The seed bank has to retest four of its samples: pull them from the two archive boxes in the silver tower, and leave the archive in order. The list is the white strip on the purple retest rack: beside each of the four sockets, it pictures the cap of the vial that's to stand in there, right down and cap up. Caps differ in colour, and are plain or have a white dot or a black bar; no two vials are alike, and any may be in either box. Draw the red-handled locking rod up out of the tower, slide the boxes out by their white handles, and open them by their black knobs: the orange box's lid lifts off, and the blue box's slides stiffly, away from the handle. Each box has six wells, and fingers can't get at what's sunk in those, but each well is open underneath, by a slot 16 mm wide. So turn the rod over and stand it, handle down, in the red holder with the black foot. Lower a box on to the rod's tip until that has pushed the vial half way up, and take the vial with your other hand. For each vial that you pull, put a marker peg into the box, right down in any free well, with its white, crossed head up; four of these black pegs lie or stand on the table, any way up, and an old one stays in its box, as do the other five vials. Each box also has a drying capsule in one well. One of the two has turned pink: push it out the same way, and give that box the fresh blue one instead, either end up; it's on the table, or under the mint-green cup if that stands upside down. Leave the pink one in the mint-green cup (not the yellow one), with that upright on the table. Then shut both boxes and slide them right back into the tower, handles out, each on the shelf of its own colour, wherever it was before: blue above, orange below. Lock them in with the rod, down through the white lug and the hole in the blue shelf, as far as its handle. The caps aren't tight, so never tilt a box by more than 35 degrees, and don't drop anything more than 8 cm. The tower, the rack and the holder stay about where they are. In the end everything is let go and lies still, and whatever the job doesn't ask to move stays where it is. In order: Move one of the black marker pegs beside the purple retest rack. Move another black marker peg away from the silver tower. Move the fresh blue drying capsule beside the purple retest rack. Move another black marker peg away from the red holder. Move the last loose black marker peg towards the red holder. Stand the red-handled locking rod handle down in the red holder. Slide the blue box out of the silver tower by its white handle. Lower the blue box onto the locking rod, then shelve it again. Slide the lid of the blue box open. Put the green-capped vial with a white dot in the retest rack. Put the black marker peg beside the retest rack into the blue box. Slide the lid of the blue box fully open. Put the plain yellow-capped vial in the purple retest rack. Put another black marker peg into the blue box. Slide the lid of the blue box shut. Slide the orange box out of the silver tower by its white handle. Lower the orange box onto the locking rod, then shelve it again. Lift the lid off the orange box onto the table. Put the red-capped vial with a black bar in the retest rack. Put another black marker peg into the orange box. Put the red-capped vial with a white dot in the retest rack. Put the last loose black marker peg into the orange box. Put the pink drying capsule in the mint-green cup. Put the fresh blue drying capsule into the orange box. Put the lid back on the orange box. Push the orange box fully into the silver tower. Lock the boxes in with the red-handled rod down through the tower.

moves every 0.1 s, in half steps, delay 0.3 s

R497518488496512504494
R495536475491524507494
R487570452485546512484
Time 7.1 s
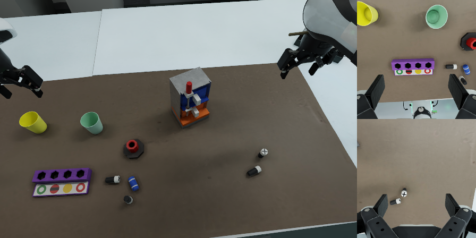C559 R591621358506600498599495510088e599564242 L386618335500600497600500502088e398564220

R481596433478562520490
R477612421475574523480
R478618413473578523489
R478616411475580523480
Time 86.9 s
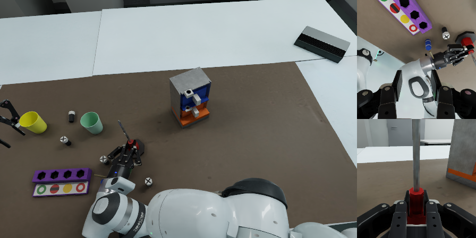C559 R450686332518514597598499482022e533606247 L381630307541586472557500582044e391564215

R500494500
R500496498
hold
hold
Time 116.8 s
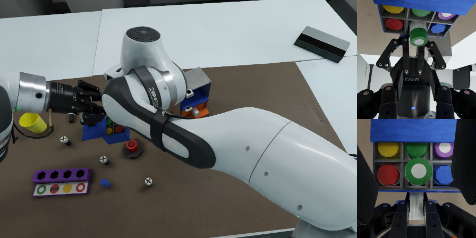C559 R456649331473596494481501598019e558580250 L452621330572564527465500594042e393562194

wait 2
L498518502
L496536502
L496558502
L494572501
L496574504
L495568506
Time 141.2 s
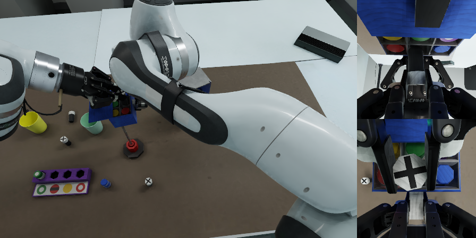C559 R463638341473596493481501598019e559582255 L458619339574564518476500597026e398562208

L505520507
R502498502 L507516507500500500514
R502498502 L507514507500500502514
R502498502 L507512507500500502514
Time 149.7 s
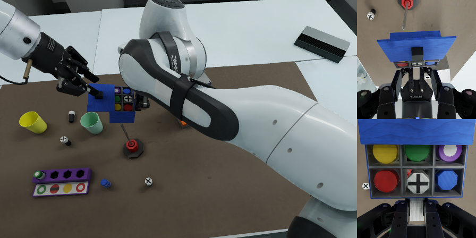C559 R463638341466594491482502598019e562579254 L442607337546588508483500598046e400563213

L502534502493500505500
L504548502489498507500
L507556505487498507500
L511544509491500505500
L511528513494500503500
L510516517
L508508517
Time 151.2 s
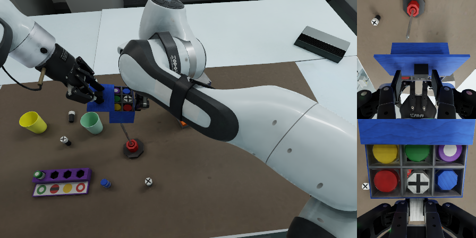C559 R462638341466594492482502598019e562579254 L443616336543590503482506598044e400563215

L496498498500500500482
L496498498500500500483
L496498498500500500483
L496498498
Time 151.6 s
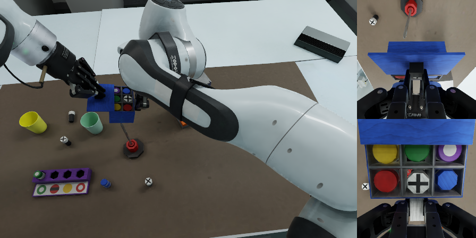C559 R462638341466594492482502598019e562579254 L443615337543590503482505598018e401563216

L496498498
L496498498
L496498498
L489504495503500492490
L481510492506500485490
L475518491509500475490
L469524488512500469490
L467526486514498469490
L470526484513498471490
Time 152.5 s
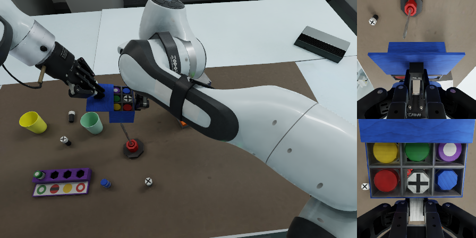C559 R462638341466594492482502598019e562579254 L441616338546589503483505598018e400563215

L474522485513496475490
L478520485512496479490
L481514488512496483490
L483510488510498487490
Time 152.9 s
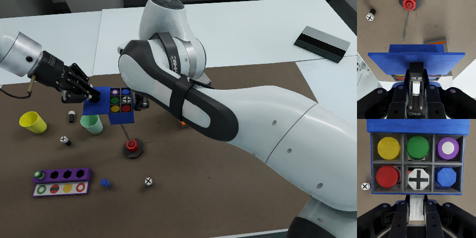C559 R462638341466594492482502598019e562579254 L437619337557582506484504599018e399563213

L489506491507498491490
L493504491507498493490
L495502491507498495490
L497504492507498495490
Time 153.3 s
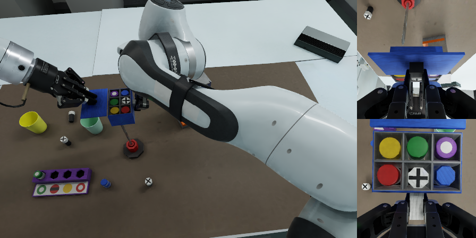C559 R462638341466594492482502598019e562579254 L435621336561579508483503599018e398562211

L497504492507498495490
L497504492507498495490
L497502492505498494490
L497500494
L497500494
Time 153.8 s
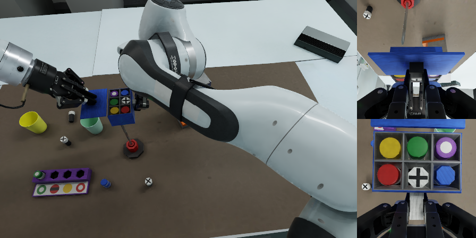C559 R462637341466594492482502598019e562579254 L435621336562578509483502599018e397562210

R504502502
R504504504
R504504504
R504504504
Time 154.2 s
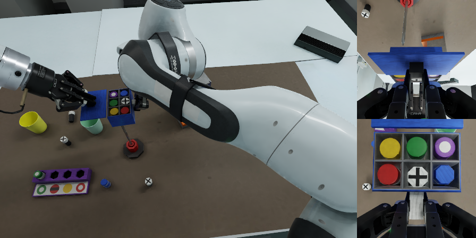C559 R462637340466594492481502598019e562579254 L434622335563577511482501598018e397562208

R504504504
R504504504 L500496500500502500524
R504504504 L500496500500502500524
R504504504 L500496500500502500524
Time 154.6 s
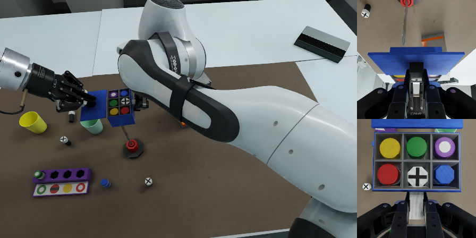C559 R462637340466594492481502598019e562579254 L434622335563577511482501598018e397562208

R500500504 L502496500500500500514
R490496501 L510498499
R484494496 L512500497
R483494494 L514482498
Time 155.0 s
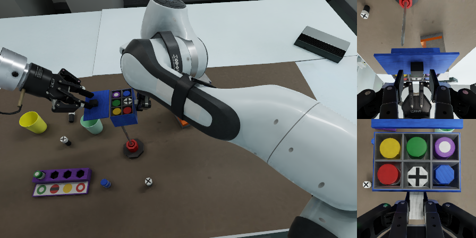C559 R464638342467594491483503598019e563579254 L433621335563577512482499598042e397562207

R484494496 L512464497498502502500
R488496501 L533460492497508506500
R491496505 L550464484497512512500
R495506507502500500490 L579492475496520520500
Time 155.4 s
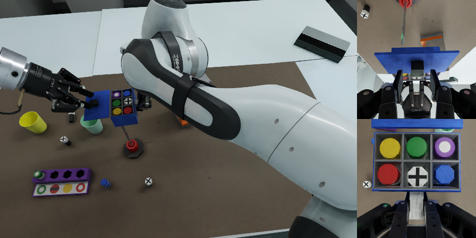C559 R463638340467594491482503598019e563579254 L434620335563577512483499599042e397562207

R497518508504500498490 L600514469495526526500
R497530508 L585530475495522524500
R499542506 L562536485496516518500
R502554504 L526530501497506512500
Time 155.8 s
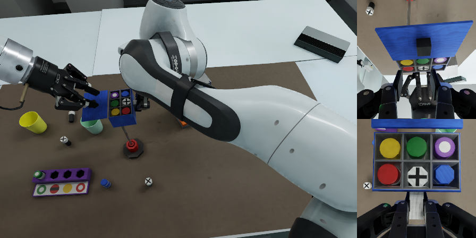C559 R463637340466594491481502598019e563579254 L444617331559580506493498600042e398562207

R504562504 L503524512497500508500
R504562504 L494520517497498506500
R504558504 L494516517
R502544504 L496516518
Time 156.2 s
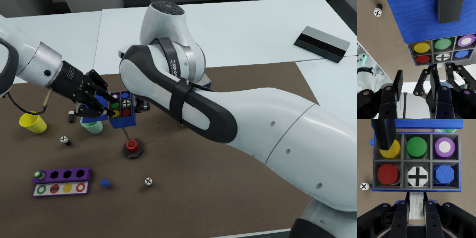C559 R462642341466594492481502598019e562579254 L452619327555584501501498600042e399562207

R502530504 L496514518
R502520504 L498508514
R501516506 L501500510
R501516506 L501496506
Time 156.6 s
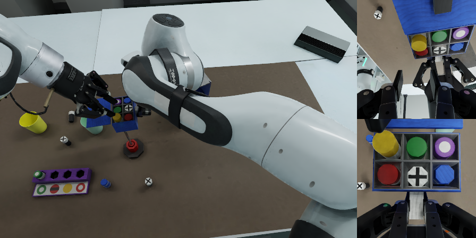C559 R462647340466594492481502598019e562579254 L451621328553584500500499600042e399562208

R501516506 L500494502
R502514504 L500496498
R500512504
R500508504 L500500496
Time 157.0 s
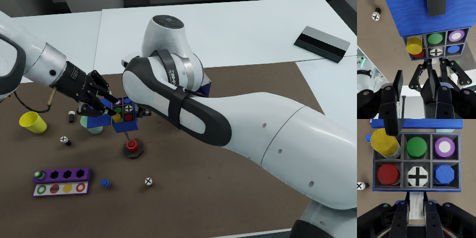C559 R463648341466594492481501598019e562579254 L451621329553585501500499600042e400562210

R500502502 L500500496
R500500502 L500500496
L498500496
L498500496
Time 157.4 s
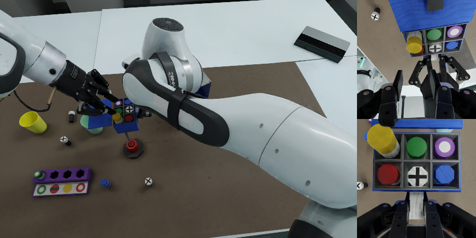C559 R463650341467594492481501598019e562579254 L452621330553585501500499600042e400562210

hold
hold
hold
hold
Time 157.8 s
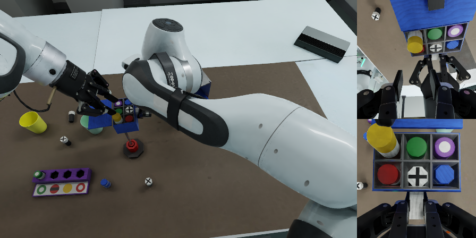C559 R462650341467594492481501598019e562579254 L451621329553585501500500600042e400562210

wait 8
L500516498
L500534498
L498556498
L498574500
L500578502
L502574504
L504552504
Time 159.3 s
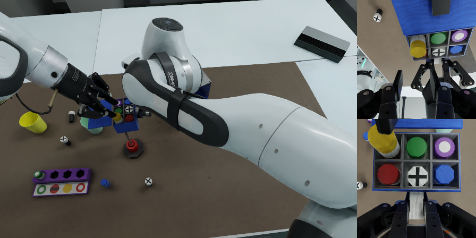C559 R462649341467594493481501598019e562579254 L451626328552585499499501600042e400562210

L505532507
L507516507
L509508507505500494500
L509508507505500494500
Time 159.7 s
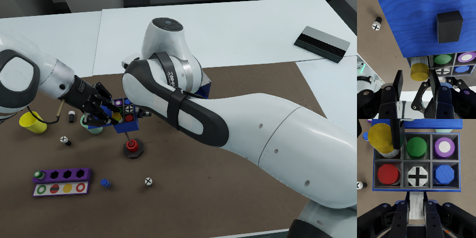C559 R462649341467594493481501598019e562579254 L450634328551586499500501600042e400562210

L509508507
L507506505
L506504503
L504502502500500498460
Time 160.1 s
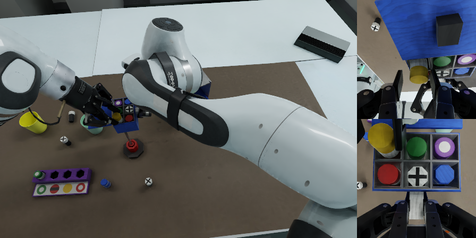C559 R462649341467594493481501598019e562579254 L450635328552585500500500600042e400562210

L502500500500500500460
L502498500500500500460
L500498500500500500474
L500500500500500500474
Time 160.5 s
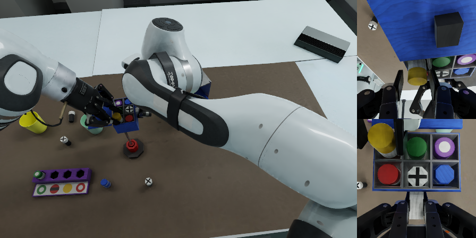C559 R463649341467594493481501598019e562579254 L451635329553585501500499600026e400562210

L500500502500500500474
L500500502
L500500500
L500500500
hold
L500480500
L500460500
L500432500
L498412498
L468426482
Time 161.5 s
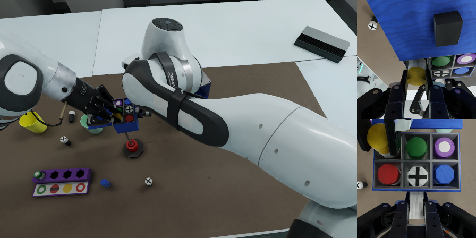C559 R463649341467594493481501598019e562579254 L451635329553585501500499600026e400562210

R496502498 L437448467
L394474442
L360488422495498506490
L340496405
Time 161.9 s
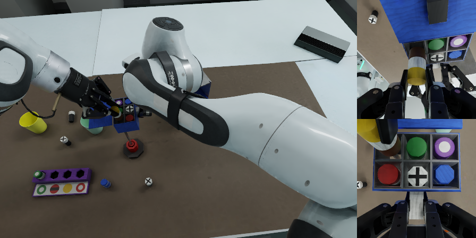C559 R463649341467594493481501598019e562579254 L450625329554584501500498600026e399562209

L337498397
R500482502 L341508393
R502468502 L345518394
R502452500500498500490 L354544399
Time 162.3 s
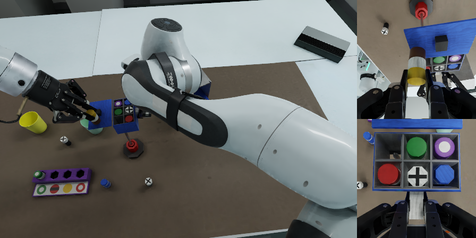C559 R462650341467594493481501598019e561579254 L429624322554584501499500600026e397562202

R504442502 L364564404
R506442503 L393600417
R506446503 L417626430
R506464501 L444648445
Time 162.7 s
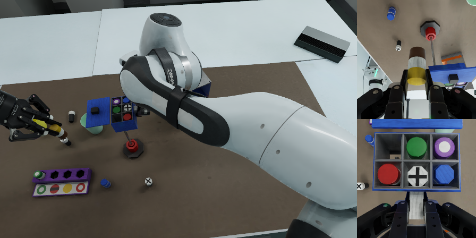C559 R462644341467594492481501598019e562579254 L406629311554584501499499600026e394562194

R506482501 L461660457
R506494501 L468664464
R506500501 L467664470
R506500501 L470642479
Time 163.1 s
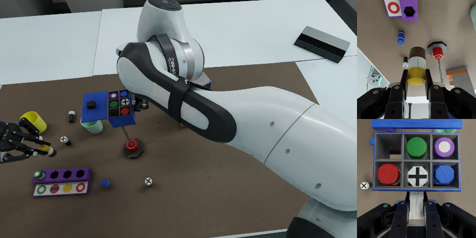C559 R462638341467594493481501598019e562579254 L396648304554584501499499600026e393562192

R506500501 L476620485
R504500500 L485588494
L490568497
L492540499
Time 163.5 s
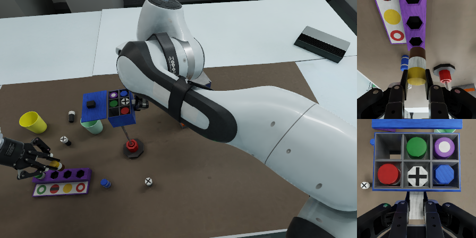C559 R462638341467594493481501598019e562579254 L392671300552585501500500600026e393562197

L494520499
L496504500
L496498500
L496498500
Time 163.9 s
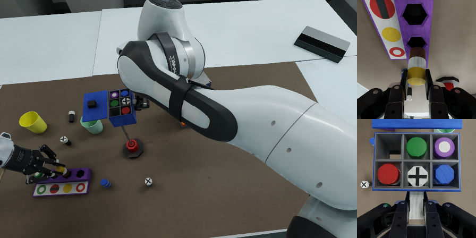C559 R462638341467594492481501598019e562579255 L391680300552585500500500600026e393562202

L498498500
hold
hold
L504498500
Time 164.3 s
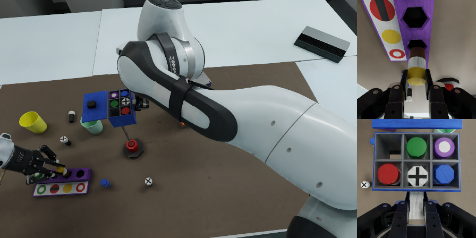C559 R462638341467594492481501598019e562579255 L391680300552585500499500600026e393562203

L502498500
hold
hold
hold
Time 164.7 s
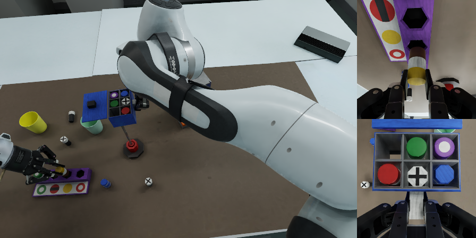C559 R462638341467594492481501598019e562579255 L391680300552585500500500600026e392562203

L498500498
L498504496
L498506496
L498510496
L500510496
L500510496
L500510496
L500510496
L500508498
L500506498
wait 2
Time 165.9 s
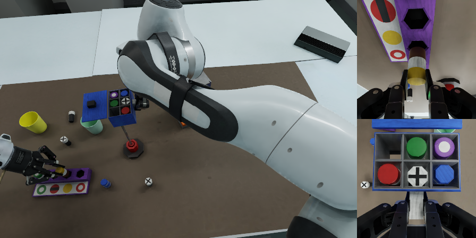C559 R462638341467594493481501598019e562579255 L391681299553585500500500600026e392562203

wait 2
L498504502
L498506502
L498508500
L498510500
L498512500
L498512498
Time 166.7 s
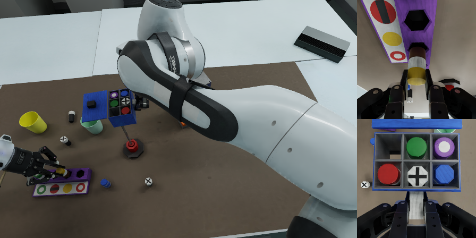C559 R462638341467594492480501598019e562579255 L391682299552585500500500600026e392562203

L498512498
L496512498
L498512500
L498514498
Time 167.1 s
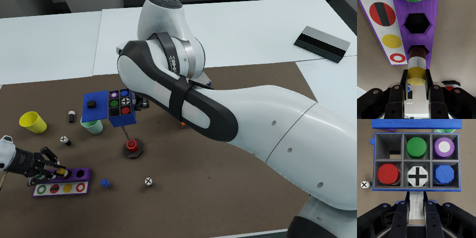C559 R462638341467594492480501598019e562579255 L391683299552585500500500600026e392562204

L500518500
L502520502
L502516502
L502518502
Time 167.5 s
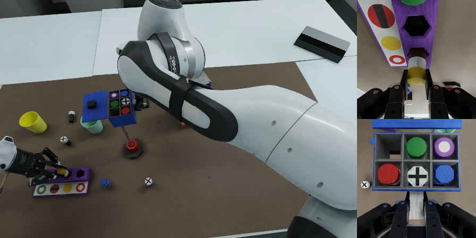C559 R462638341467594492481501598019e562579255 L391684299553585501499500600026e392562205

L504518502
L502514502
L502508502
L502504502
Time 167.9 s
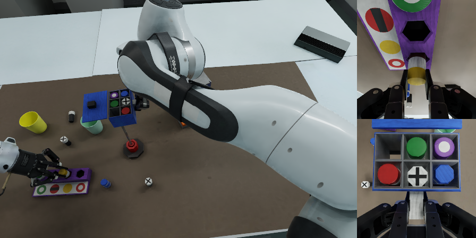C559 R462638341467594492481501598019e562579255 L391687299553585500499500600026e392562207

hold
hold
hold
L502500502500500500514
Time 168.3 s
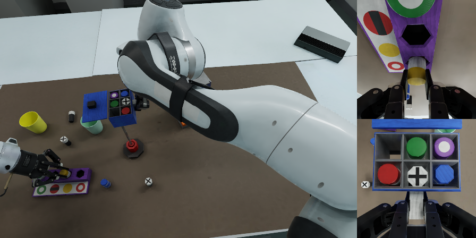C559 R462638341467594492481501598019e562579255 L391688299553585500499500600026e392562208

L502498502500500500514
L500498502500500500514
L500498502500500500508
hold
hold
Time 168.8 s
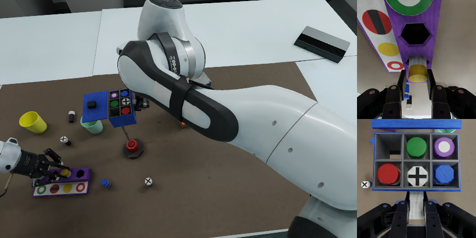C559 R462638341467594492481501598019e562579255 L391688299553585500500500600040e392562208

L500478502
L500460502
L494444519
L488434533
L474440568
L461456598
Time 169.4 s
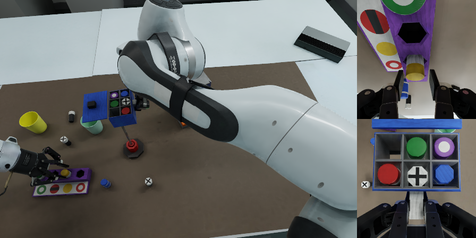C559 R462638341467594492481501598019e562579255 L391686301553585501500499600040e392562208

L448474625494500501506
L441494644492500499506
L444512643490500499505
L444524637490502499500
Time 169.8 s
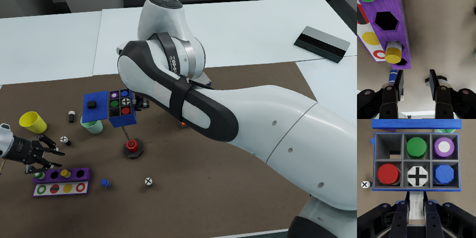C559 R462638341467594492481501598019e562579255 L387677313553585504500495600040e392564214

L459540592492502499500
L472550553494502497500
L484536518
L492516501
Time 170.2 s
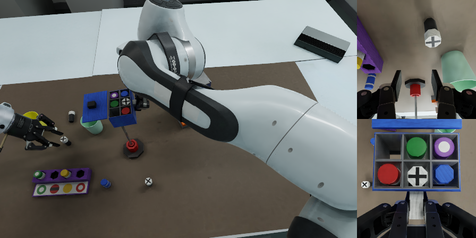C559 R462638341467594492481501598019e562579255 L381679333552585503499498600046e392569231

L494496497
L494488495
L496488496
L497490494
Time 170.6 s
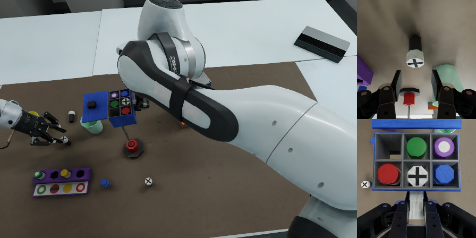C559 R462638341467594492481501598019e562579255 L379685336552585501499499600046e391573240

L499490494
L500492496
L502496496
L504498498
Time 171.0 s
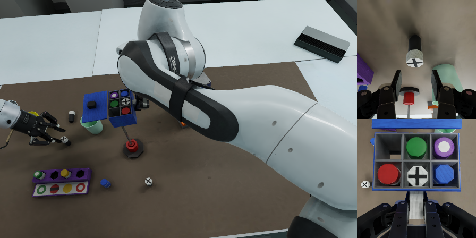C559 R462638341467594492481501598019e562579255 L378684336553585501499499600046e391573240

L504498498
hold
hold
hold
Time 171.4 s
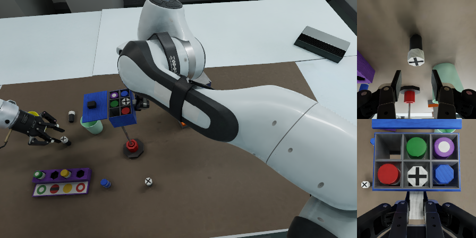C559 R462638341467594492481501598019e562579255 L378683336553585501500500600046e391573240

hold
L500516498
L500534498
L500550498
L498564500
L496558504
L495546506
L495532507
